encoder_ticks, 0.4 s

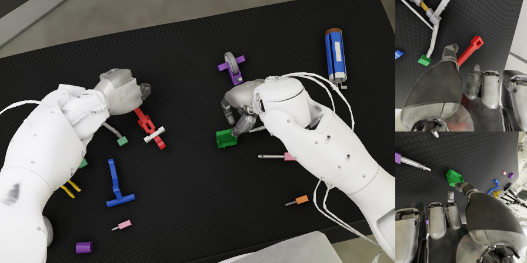R joints 39 -24 51 89 -110 54 -36, 457 -78 67, -30 21 -93, -94 8 33, 14, tips -40 -85 193, -38 -106 193, -20 -77 100, 0 -78 94, 18 -84 82. L joints 96 -24 -47 56 -126 -33 13, 599 157 65, 49 7 -87, 36 -93 12, 71, tips -53 57 197, -52 141 198, -22 77 101, -3 78 96, 16 84 85. Camera 239 62 940, 25 -6 -97, -24 -97 0
2488,1770,2632,3060,802,2659,1644,14,-40,-85,193,-38,-106,193,-20,-77,100,0,-78,94,18,-84,82,3137,1770,1510,2685,619,1676,2197,71,-53,57,197,-52,141,198,-22,77,101,-3,78,96,16,84,85

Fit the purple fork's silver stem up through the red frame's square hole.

2488,1770,2632,3060,802,2659,1644,16,-39,-85,193,-38,-106,193,-20,-77,100,0,-78,94,18,-84,82,3107,1791,1515,2633,626,1660,2207,26,-44,77,194,-43,116,195,-22,77,101,-3,78,96,16,84,85
